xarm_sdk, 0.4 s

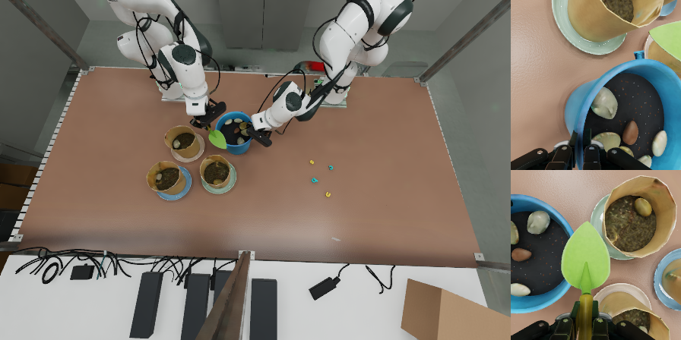R 414 -200 279, 9 -2 -100, 76 -65 8, 17. L 406 4 175, -5 -45 -89, -38 -81 44, 10. Camera 875 27 1047, -31 0 -95, -3 100 1
right.set_servo_cartesian([413.9, -200.0, 279.2, 175.3, -2.3, 49.7])
right.set_gripper_position(162)
left.set_servo_cartesian([406.2, 4.3, 175.3, 153.9, -7.6, -21.4])
left.set_gripper_position(99)

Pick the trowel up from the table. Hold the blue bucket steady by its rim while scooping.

right.set_servo_cartesian([356.7, -177.4, 274.3, 177.4, -2.7, 53.8])
right.set_gripper_position(1)
left.set_servo_cartesian([405.2, 7.2, 178.1, 154.0, -7.1, -21.3])
left.set_gripper_position(4)
